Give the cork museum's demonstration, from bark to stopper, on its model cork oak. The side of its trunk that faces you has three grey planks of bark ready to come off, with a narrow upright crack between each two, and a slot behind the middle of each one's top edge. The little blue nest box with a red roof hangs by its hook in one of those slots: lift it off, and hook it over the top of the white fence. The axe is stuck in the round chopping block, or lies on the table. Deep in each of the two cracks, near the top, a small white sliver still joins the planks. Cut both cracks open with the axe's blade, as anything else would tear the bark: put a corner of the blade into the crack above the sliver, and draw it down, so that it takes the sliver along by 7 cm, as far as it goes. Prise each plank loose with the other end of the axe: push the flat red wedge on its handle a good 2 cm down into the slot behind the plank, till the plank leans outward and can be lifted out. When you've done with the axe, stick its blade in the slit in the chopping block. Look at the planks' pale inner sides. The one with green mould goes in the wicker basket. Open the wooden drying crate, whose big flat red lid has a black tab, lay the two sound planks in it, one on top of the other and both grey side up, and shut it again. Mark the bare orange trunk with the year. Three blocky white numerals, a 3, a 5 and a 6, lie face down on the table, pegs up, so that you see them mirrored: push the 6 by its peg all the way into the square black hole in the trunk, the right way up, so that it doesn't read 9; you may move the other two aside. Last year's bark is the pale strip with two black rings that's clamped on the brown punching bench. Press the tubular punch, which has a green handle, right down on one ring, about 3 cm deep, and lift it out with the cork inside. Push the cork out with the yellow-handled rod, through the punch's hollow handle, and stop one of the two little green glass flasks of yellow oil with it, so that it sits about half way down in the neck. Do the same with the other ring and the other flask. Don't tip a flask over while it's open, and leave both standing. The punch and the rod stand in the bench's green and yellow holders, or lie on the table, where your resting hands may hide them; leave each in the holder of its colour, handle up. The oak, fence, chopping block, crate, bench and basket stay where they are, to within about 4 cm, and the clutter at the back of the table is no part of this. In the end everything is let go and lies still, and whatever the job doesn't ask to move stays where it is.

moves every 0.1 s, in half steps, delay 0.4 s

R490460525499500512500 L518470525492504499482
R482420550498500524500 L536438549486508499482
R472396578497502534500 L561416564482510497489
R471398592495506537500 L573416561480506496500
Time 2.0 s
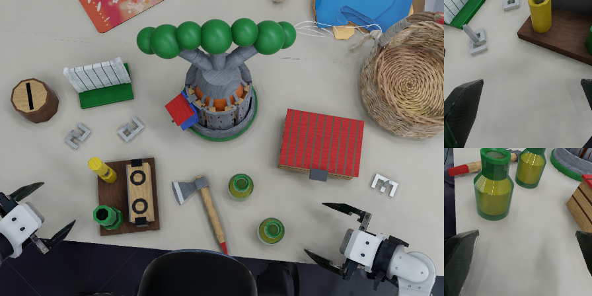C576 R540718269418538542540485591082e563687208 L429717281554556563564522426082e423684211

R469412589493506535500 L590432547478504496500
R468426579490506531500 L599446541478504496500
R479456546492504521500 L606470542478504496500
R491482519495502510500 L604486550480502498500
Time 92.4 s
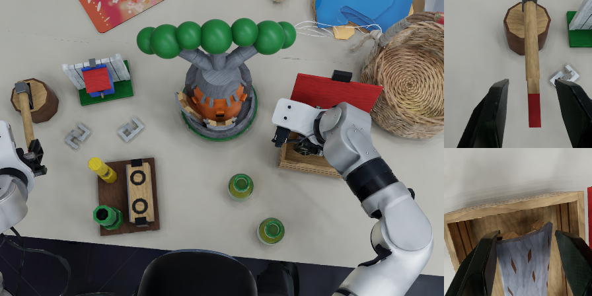C576 R537720311476596516536494593046e560664262 L417702305484571569597500523038e418681235

R501512492496502498514
R501512492496502498511
R500510494498500500507
R498504496
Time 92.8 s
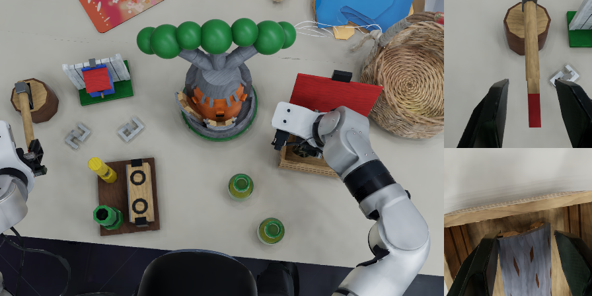C576 R537724310475595516536494593044e559665262 L417702305484571569597500523038e418681235

R498502498
hold
R502476496
R506450494
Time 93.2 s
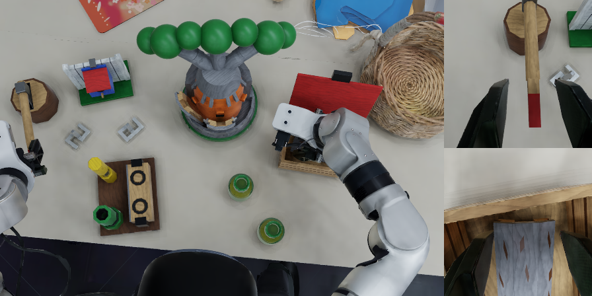C576 R538725310476596516538494592054e559666262 L417702305484571569597500523038e418681235

R506430494
R504424494
R496436494511510515500
R489448493522522528500
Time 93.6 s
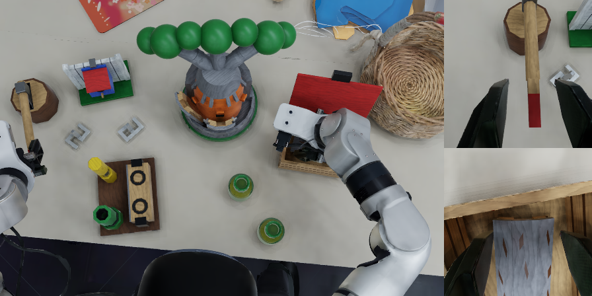C576 R538723309476596516537494593054e560665261 L417702305484571569597500523038e418681235

R465452487537536543500e551520430
R444448480546542549500e548532418
R410440479552552548500
R389432486556560544500
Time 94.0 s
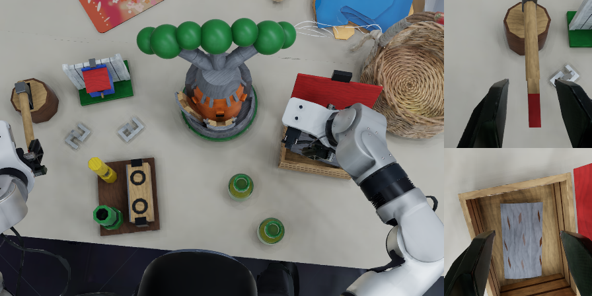C576 R540713308475596517539494592054e563659259 L417702305484571569597500523038e418681235

R371442488549566538500
R375454487543570535500
R390466500536574531500
R407478511530576528500
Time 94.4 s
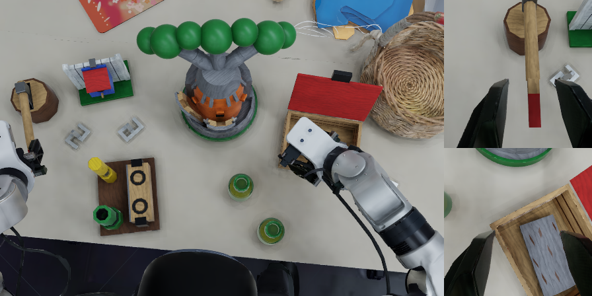C576 R531709302462578549568488572054e570667246 L417702305484571569597500523038e418681235

R436486527524566520500
R463486543521558514500
R490492533514536505500
R495496514508516501500
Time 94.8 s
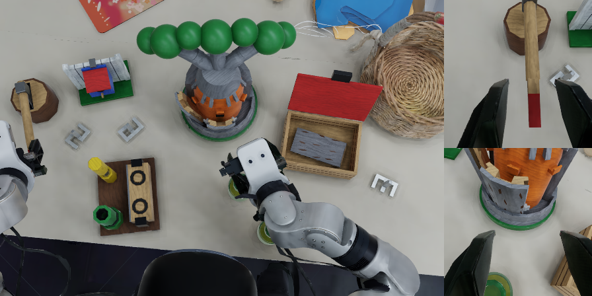C576 R508702302474554580593494535054e559686248 L417702305484571569597500523038e418681235

R502498502504506498500
R498496498
R496494498
R494494496
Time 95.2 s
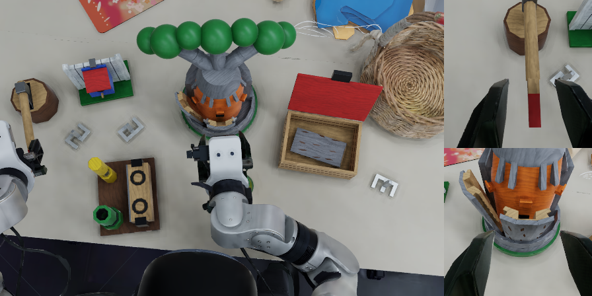C576 R501700308495545589600500506054e543695251 L417702305484571569597500523038e418681235

R496494496
R496496498
hold
hold
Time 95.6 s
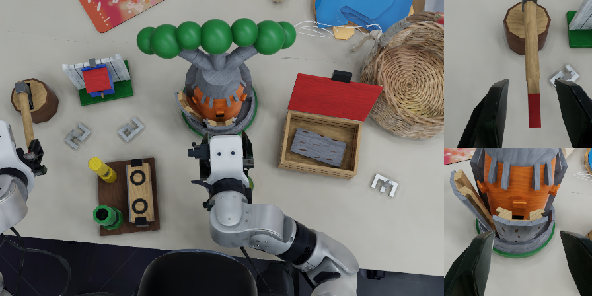C576 R501701308497545589600499504054e543695252 L417702305484571569597500523038e418681235

hold
R499506512500500502507
R498514522502500502507
R496518532502500502505
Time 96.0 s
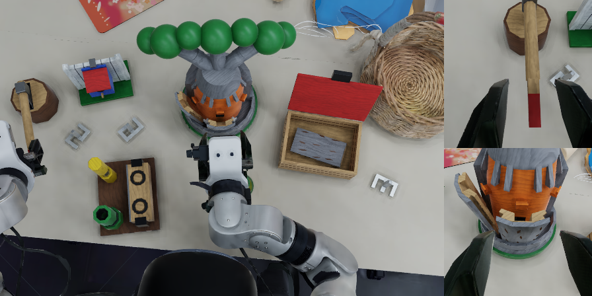C576 R501700308497544590600499504054e542695252 L417702305484571569597500523038e418681235

R497518534
R498512524
R499506512
R498502502500498500474
R498500502500498500474
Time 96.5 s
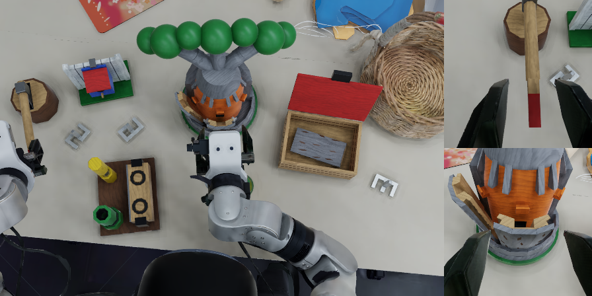C576 R501702311497543590600500503061e542695252 L417702305484571569597500523038e418681235

R500500500502498500485
R498500500500500500488
R498498500500500500488
R500500502500500500488
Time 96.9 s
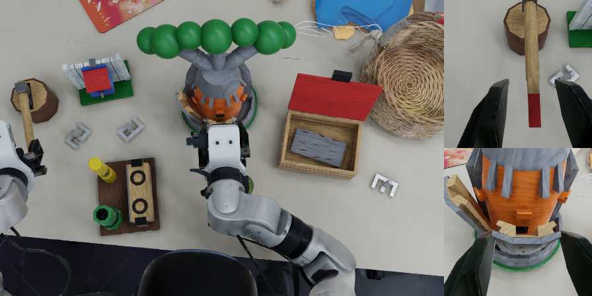C576 R500703313497543590600500503051e542695252 L417702305484571569597500523038e418681235

R502478496
R501454490
R540440477504500502490
R584446468506500500490e562494471
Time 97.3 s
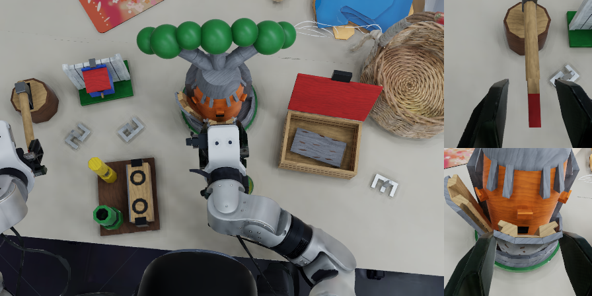C576 R500703313497543590600500504049e542695253 L417702305484571569597500523038e418681235

R612446471508500497490e583486460
R609434482510500497490
R610428496512502497490
R608428502510504497490
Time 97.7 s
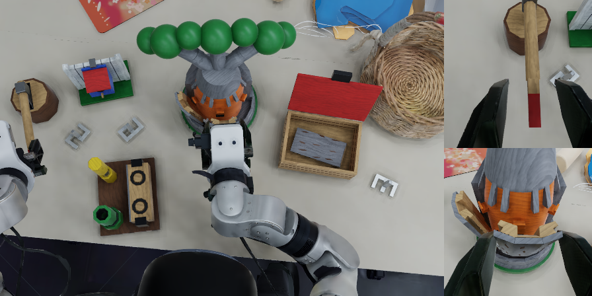C576 R504697311497541591600499504049e545693253 L417702305484571569597500523038e418681235

R609426508510506499490
R609426510510506499490
R613426513508508499490
R615424515506510500490
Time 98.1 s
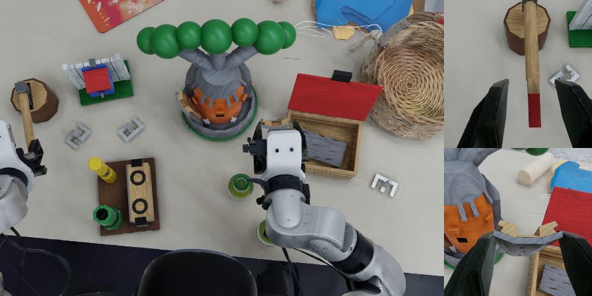C576 R522688309499536593600495503049e558689247 L417702305484571569597500523038e418681235

R618426521502514504490
R620430525498516506490
R623456541493518509490
R623478555489520511490
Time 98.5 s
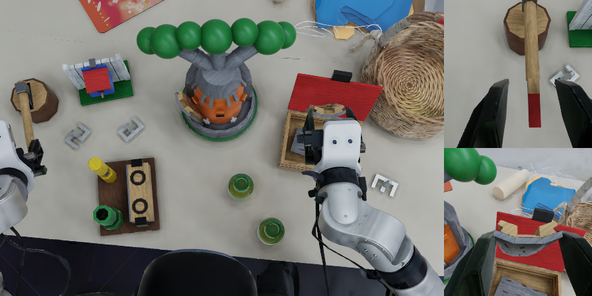C576 R543675311503531595600492500049e570677239 L417702305484571569597500523038e418681235

R621526563483522509490
R617564559475524508490
R608596546473522508490
R599608537473520508490
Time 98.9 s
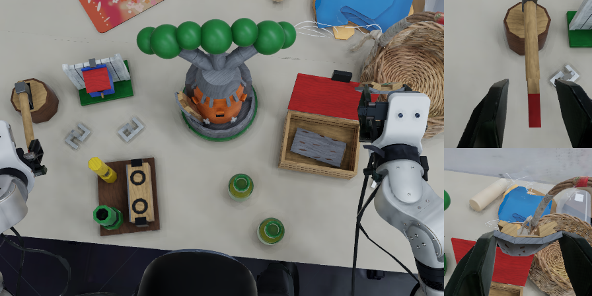C576 R561664317507532594600495494049e573668238 L417702305484571569597500523038e418681235

R588608523476516506490
R577600516480514504490
R567588509484514503490
R559578506484514503490
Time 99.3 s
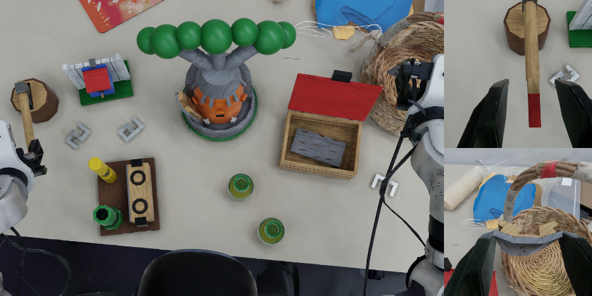C576 R577674327514545588599500485049e571665245 L417702305484571569597500523038e418681235

R542544501490510501490
R530520496496506498490
R518500495
R510494499
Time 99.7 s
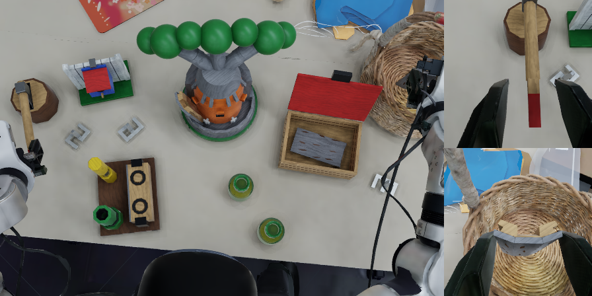C576 R587690331517555582598502479049e569666251 L417702305484571569597500523038e418681235

R510496497
R510496497
R508496497
R506496498
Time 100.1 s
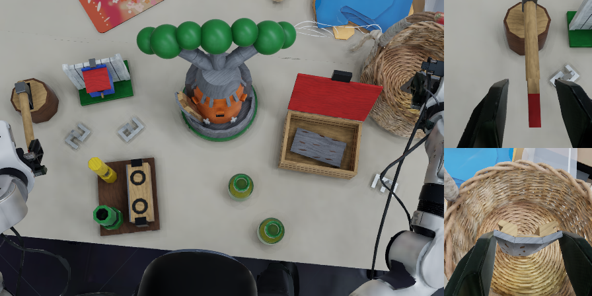C576 R591696331518558579597501476049e567666253 L417702305484571569597500523038e418681235

R504498500
hold
hold
hold
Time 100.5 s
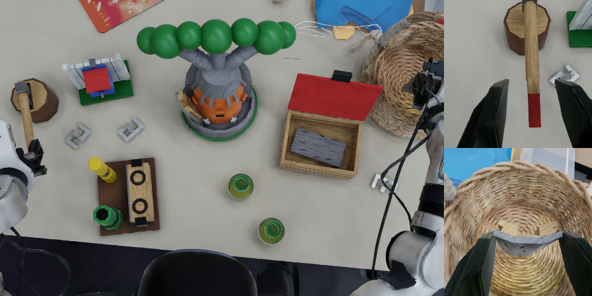C576 R592696331519558579597501476049e567666253 L417702305484571569597500523038e418681235

hold
R500518500498500500490 L523486514506518500521
R500538502494502500490 L546472531510538499522
R502542502 L577470542514556501513
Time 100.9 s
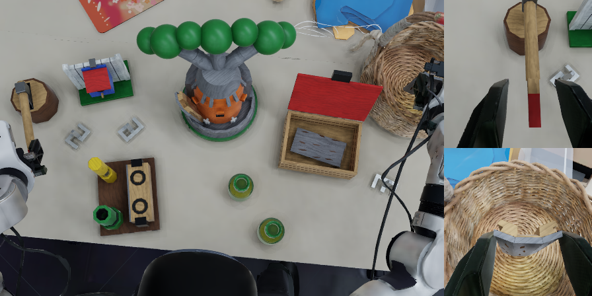C576 R592696331520558579597501475049e567666253 L417702305484571569597500523038e418681235

R502538498 L596478543512562501500
R502524498 L611490538512564499500e498478526
R500524500 L615492535512562497500e500478530
R500520498 L619498531512562495500
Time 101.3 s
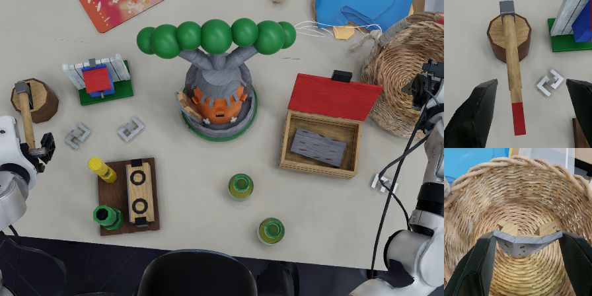C576 R592698331520558579597501475049e566667254 L421699307492569572599497514057e418680236

R500512498 L620500527512562493500
R498504498498498500514 L618508519514562495500
R498504498498498500510 L617512515514562495500
R495478486498498500506 L617518509514560495500
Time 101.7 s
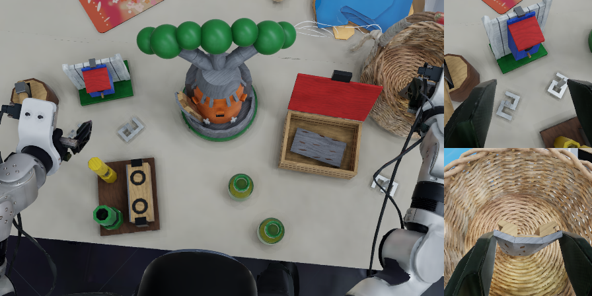C576 R592703331520559578597501474049e565668255 L442696315525562574596496471059e418676242

R494452476 L613522503516560495500
R488430471 L596524499514552495500
R480426473 L582520500514546495500
R485452481 L550508500510528497500
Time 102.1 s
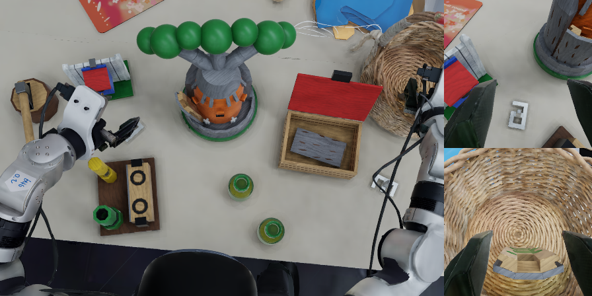C576 R592703331520560578597501474058e565668254 L463696318555554564578495437059e420677249

R487478491 L522502502506512500500
R492500497 L506494502
L504492504
L506490504
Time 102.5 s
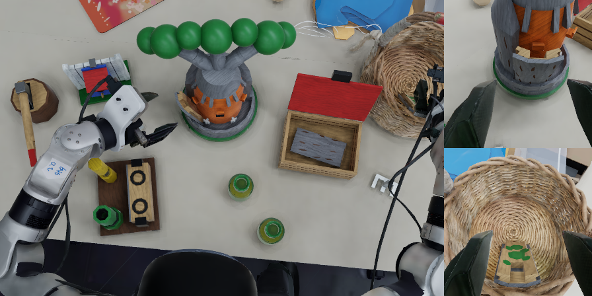C576 R592692326521560578597499475058e569665249 L479700318574547548556497417059e425680255

L506490504
L504492504
L502496502
L502496502
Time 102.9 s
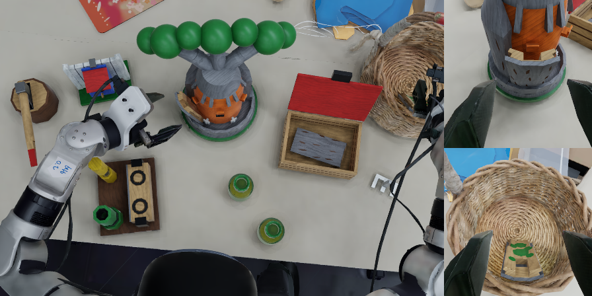C576 R591691325520560578597500476058e570665248 L480701318575547546553498415059e426681256

hold
hold
hold
hold
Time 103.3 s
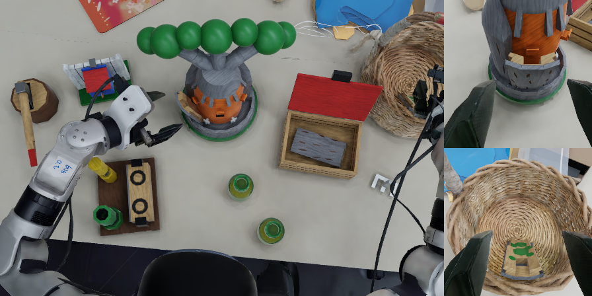C576 R591691325519560578597501475058e570665248 L481700318575547547553499415059e426681256

L510506505
L521512512502502500500
L527518518
L528522520
R467484494515492513506 L517516513
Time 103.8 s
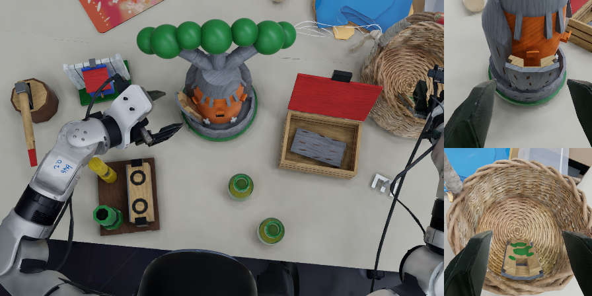C576 R591691325519560578597501475058e570665248 L481699318576546547553499415059e427681257

R435468487530484528506 L506510506
R399448486543478539500 L498504502500500500477
R379432489552478544500 L500502500502500500477
R374434482550480546500 L496478496502500500487
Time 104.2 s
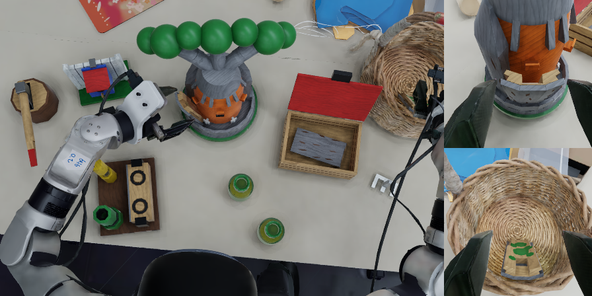C576 R591691325519560578597501475058e570665248 L486701320577545546552500414059e430683259

R376442473548480547500 L492456495500500500488
R381450467546484545500 L483446465488498479488
R385460461544486545500 L479448439477498458488
R388470452540486545500 L494442424469496434490
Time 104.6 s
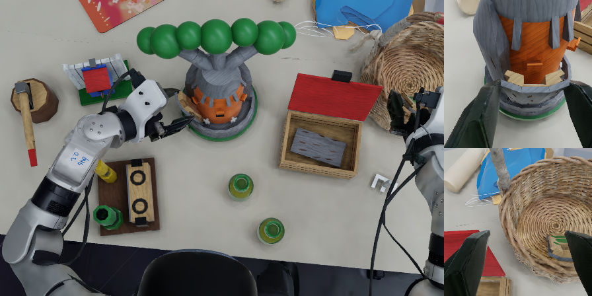C576 R575689320499547588596526487063e572673236 L486702321576545546552500414049e430683259

R392476448540486545500 L513426429470494424490
R393480440538486545500 L536416445474492416490
R393486434536484545500 L549416456476488416490
R392480426534482546500 L554422466476486416490
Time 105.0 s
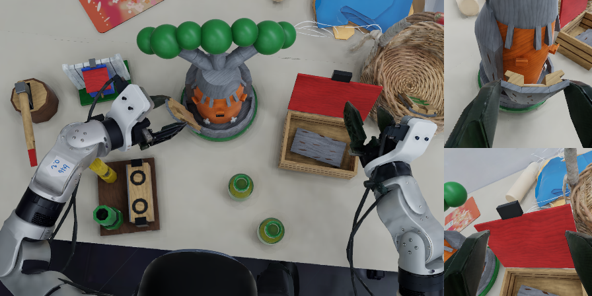C576 R554684314481522596584553505063e567686226 L483696315581539544553485417049e427683255

R392474424532480550500 L550426468476486416490
R391458434530478554500 L544430469474486418490
R389448444528476556500 L539432465472488418490
R401440465522478550500 L530444468472494418490
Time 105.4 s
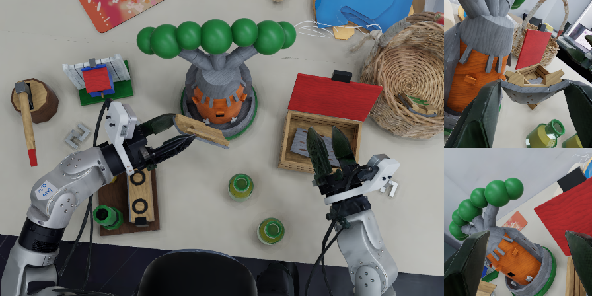C576 R537682303472494596564573523063e554697216 L489685306588505547543448426049e429692246

R414442480517480545500 L524454470474498418490
R443460488510486527500 L514472479479502431490
R467480490503490514500 L511480483484504443490
R483494491500494506500 L511488485491506465490
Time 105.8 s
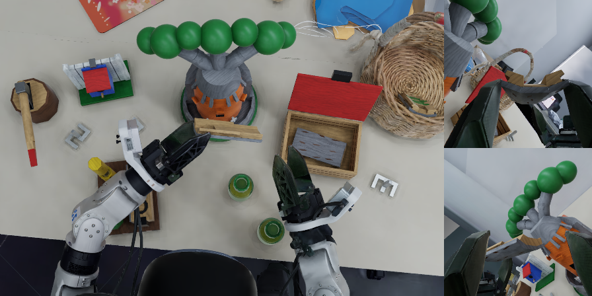C576 R521676294469469590536584541063e540701208 L495673303576471559517422440049e442704238

R485494493500496506500 L511496487495508482490
R487494493500496506500 L513500487498508494490
R487494493500496504500 L511500487500508494490e510500493
R492496495 L513500487500508494490
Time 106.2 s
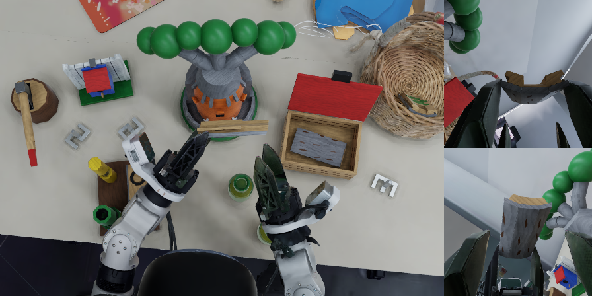C576 R514670293469460586523585547063e534703209 L496668301558453566487414450049e454708231

R494498496 L513500487500508496490
L509500491
L506498494
L504498496
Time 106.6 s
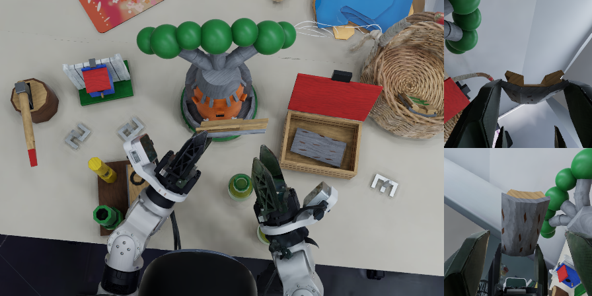C576 R513670292469460586521585548063e534703209 L496668301556451567484414451049e455708230

L502498496
hold
hold
hold
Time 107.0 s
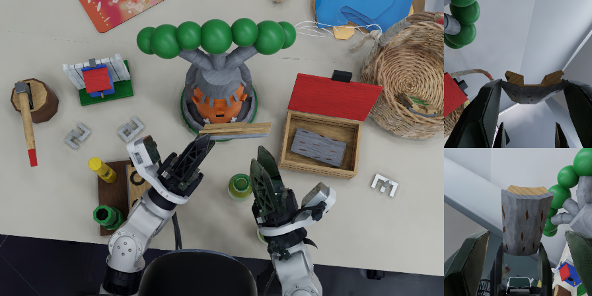C576 R512669292468459586520585548063e533703209 L497668300557451565482414451049e456708230

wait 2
R493494515
R490490525
R486490529500496500500
R491500519
R493500515
R495498514
